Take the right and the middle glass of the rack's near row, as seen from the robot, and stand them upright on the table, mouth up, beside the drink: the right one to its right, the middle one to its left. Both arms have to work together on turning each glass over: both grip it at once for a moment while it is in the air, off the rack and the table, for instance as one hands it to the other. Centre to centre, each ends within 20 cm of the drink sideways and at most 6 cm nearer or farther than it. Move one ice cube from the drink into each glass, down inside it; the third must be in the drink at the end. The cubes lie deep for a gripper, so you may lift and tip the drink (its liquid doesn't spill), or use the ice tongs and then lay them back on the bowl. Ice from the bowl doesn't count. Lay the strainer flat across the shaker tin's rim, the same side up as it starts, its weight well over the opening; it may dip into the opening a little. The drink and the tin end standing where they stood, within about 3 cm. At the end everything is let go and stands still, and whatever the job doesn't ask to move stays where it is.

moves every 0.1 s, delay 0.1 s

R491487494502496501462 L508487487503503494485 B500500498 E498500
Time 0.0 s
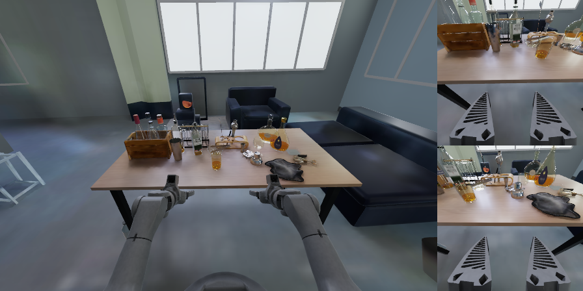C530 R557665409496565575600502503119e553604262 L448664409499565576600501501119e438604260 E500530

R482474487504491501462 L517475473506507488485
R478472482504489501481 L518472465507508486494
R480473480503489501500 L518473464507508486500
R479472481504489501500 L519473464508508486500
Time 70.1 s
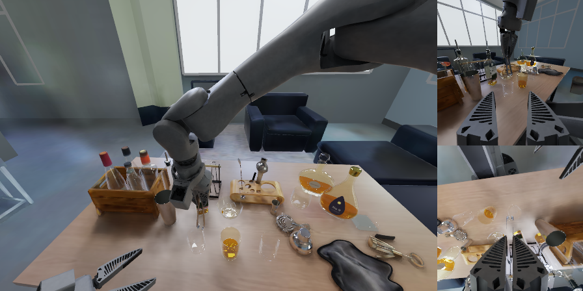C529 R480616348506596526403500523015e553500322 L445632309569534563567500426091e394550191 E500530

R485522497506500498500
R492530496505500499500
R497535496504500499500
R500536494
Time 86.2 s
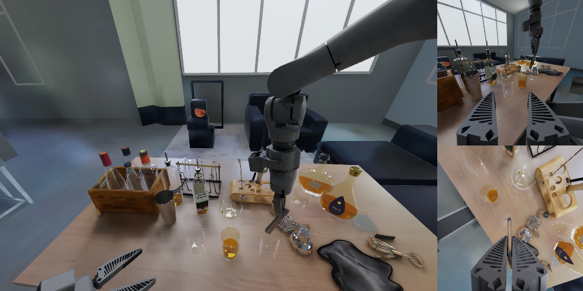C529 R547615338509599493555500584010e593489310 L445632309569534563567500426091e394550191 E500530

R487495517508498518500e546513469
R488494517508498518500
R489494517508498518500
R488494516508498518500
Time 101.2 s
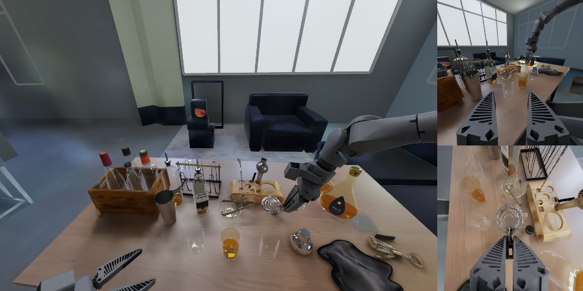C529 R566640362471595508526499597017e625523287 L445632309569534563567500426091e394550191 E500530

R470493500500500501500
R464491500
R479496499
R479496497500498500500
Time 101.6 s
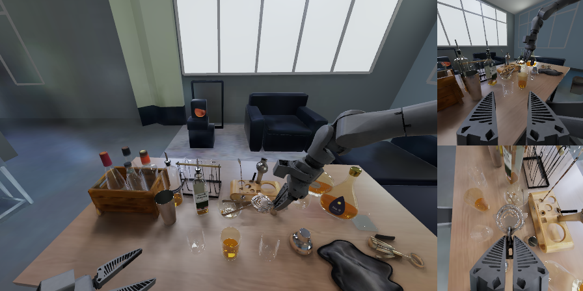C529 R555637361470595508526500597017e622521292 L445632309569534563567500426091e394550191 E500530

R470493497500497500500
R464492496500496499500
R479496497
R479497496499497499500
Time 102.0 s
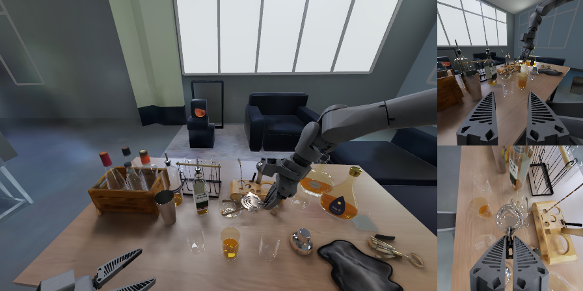C529 R544635360470595507522499597017e618519298 L445632309569534563567500426091e394550191 E500530

R470494495499496499500
R465492494499495499500e482501521
R479496495499497499500e489503513
R480500492498497499500
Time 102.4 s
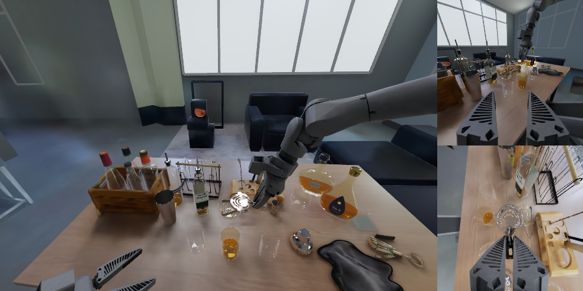C529 R533632359471596505517500598017e613518305 L445632309569534563567500426091e394550191 E500530

R471495493498496499500
R464492495499495499500
R479497497500496499500
R479497497499496499500
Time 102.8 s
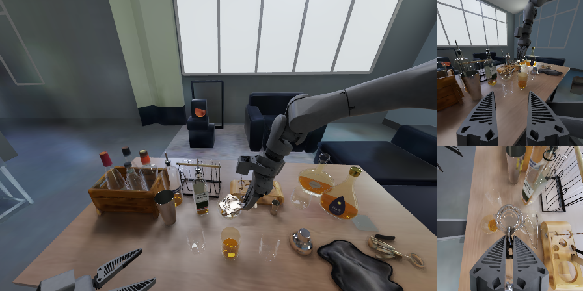C529 R522630356472596501512502599017e606517311 L445632309569534563567500426091e394550191 E500530

R471494496499496499500
R464492494499495499500e473503519
R479496496499497499500e483505512
R479499497
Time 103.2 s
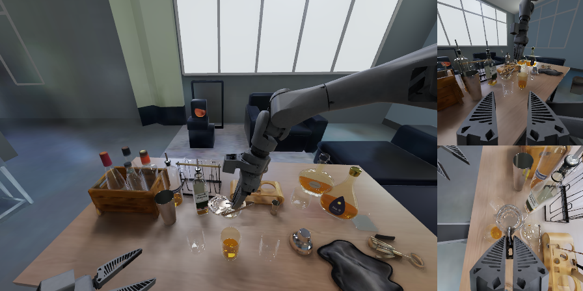C529 R511627354473596499506503600017e598517317 L445632309569534563567500426091e394550191 E500530

R470496501
R464495501
R465496504501503499500
R465496508501506500500
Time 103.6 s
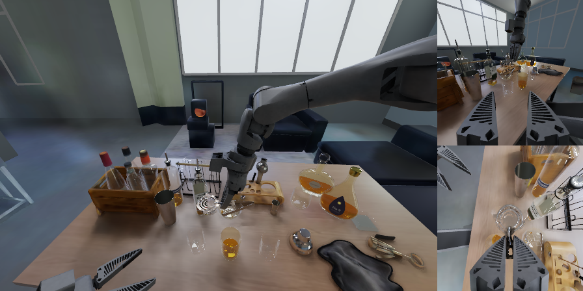C529 R499625355473596499507503600017e589518321 L445632309569534563567500426091e394550191 E500530

R465497509501506500500e470513511
R479500505500504500500e482510506
R480502503500504500500
R472499508501506501500
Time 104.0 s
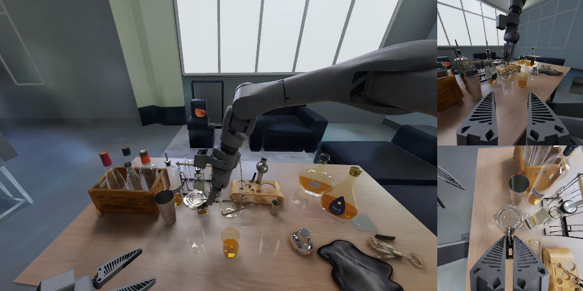C529 R487624358473596502515502599017e578521325 L445632309569534563567500426091e394550191 E500530

R467496509501506501500
R479499505500504500500
R482499505501504500500
R482498505501504501500
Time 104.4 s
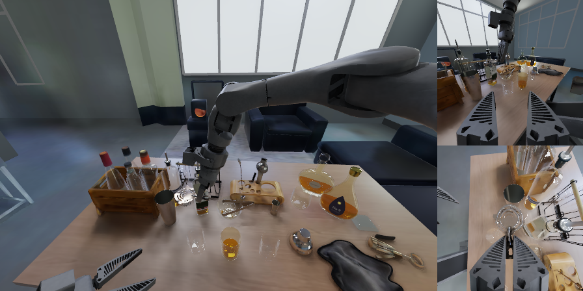C529 R477623361473596505522501598017e569522327 L445632309569534563567500426091e394550191 E500530

R483498504500503501500e484495501
R486499503500503500500e486493501
R487496507
R489496506501501501500
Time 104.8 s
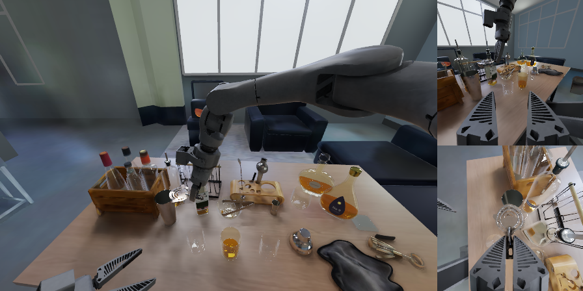C529 R471623362473596506526501596017e564522327 L445632309569534563567500426091e394550191 E500530

R492497504501502501500
R492498502
R492498502
R493498501e494493499
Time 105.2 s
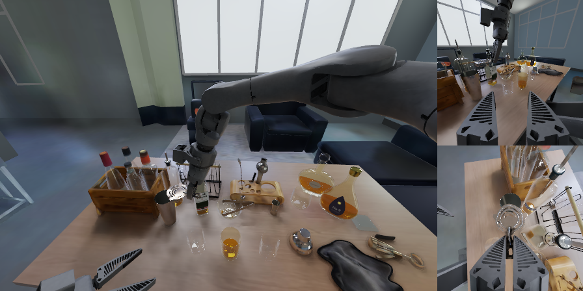C529 R469622363472596508528500596017e561522327 L445632309569534563567500426091e394550191 E500530

R493498501500501500500e494493499
R494496504
R496497503
R498498502
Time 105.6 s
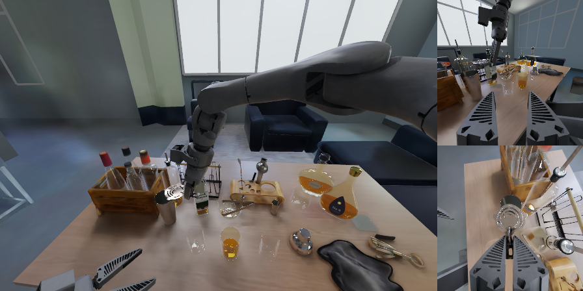C529 R467622363473596508529500596017e559520327 L445632309569534563567500426091e394550191 E500530

R499498501
R499498501
hold
hold
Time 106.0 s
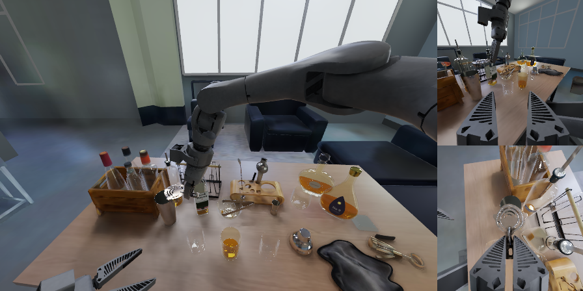C529 R467622363473596508529500596017e557521327 L445632309569534563567500426091e394550191 E500530

hold
R485502505
R472504510
R477506505
R479509504500500500500
R475512507
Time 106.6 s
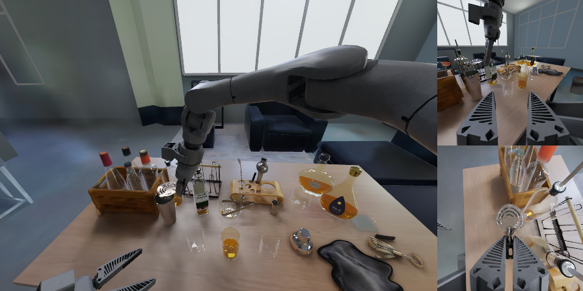C529 R458622367472595509529500596017e549522326 L445632309569534563567500426091e394550191 E500530

R478516504
R484517501
R492517500
R496515499
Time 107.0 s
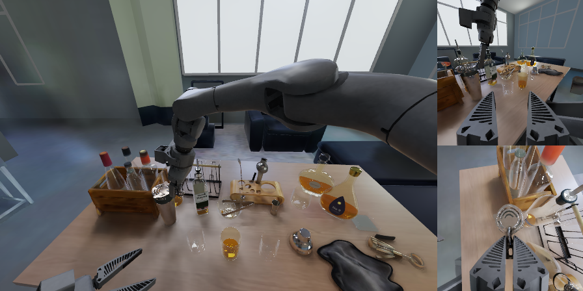C529 R450627369472595509530500595017e540527324 L445632309569534563567500426091e394550191 E500530

R500510498
R501505498
R501503499500500500528
R500503500500500500528
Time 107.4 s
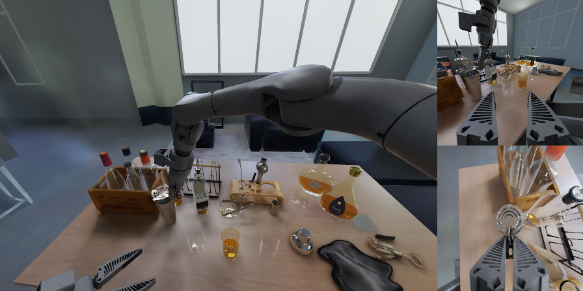C529 R450629369472596509530500596022e539528323 L445632309569534563567500426091e394550191 E500530

R500503499499500500517
R500502499
hold
hold
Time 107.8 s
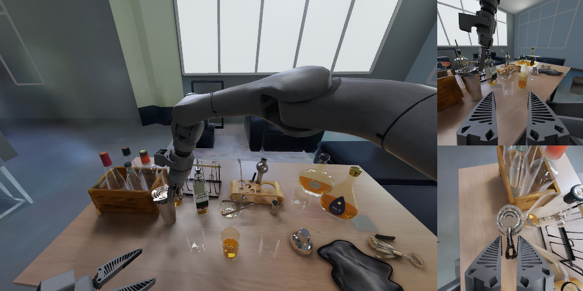C529 R450630369472596508530500595043e539529323 L445632309569534563567500426091e394550191 E500530

hold
R504489499
R507478498
R511466498
R516462497
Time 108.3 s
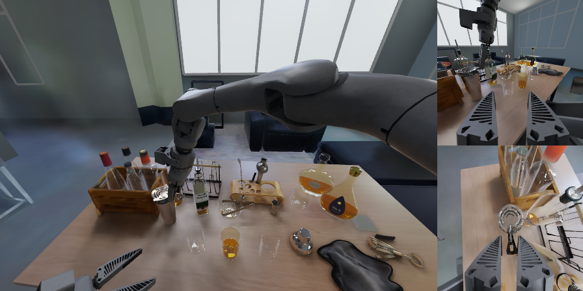C529 R452625368472596508529501596043e541525324 L445632309569534563567500426091e394550191 E500530

R520458497
R523455497
R515471499
R506488502
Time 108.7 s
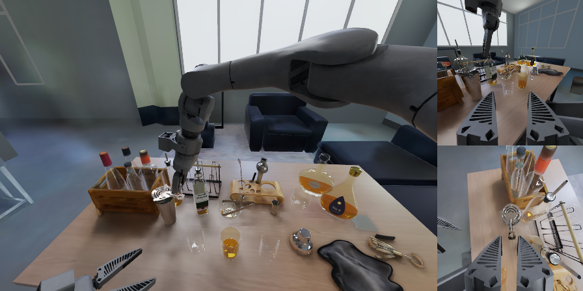C529 R459611366472596508529501596043e549516326 L445632309569534563567500426091e394550191 E500530

R500496500
R499496500
R499497499
R499497499
R499497499
hold
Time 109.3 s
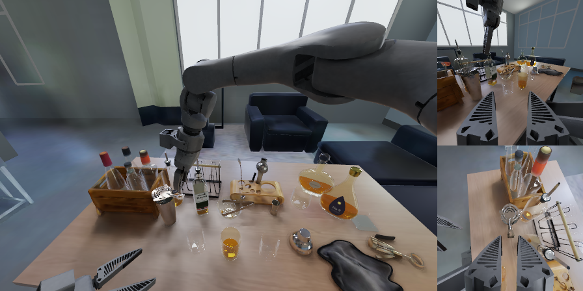C529 R460609366472596508530500596043e551514326 L445632309569534563567500426091e394550191 E500530

hold
hold
hold
hold
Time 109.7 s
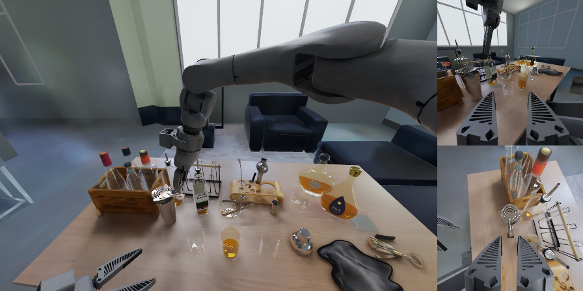C529 R459609366472596508530501596043e551514326 L445632309569534563567500426091e394550191 E500530

hold
hold
hold
hold
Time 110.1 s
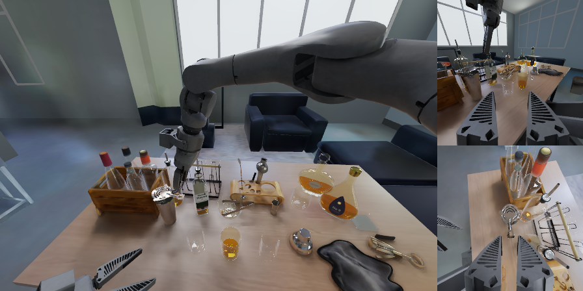C529 R459609366472596508530500596043e551514326 L445632309569534563567500426091e394550191 E500530

hold
hold
hold
hold
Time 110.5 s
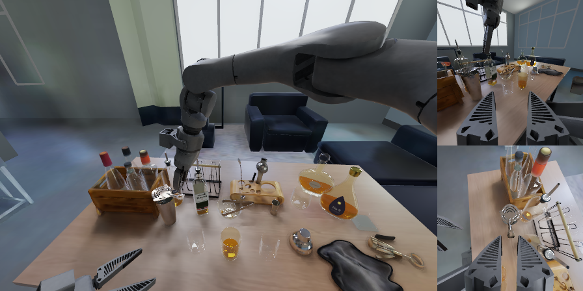C529 R459609366472596508530500596043e551514326 L445632309569534563567500426091e394550191 E500530

done
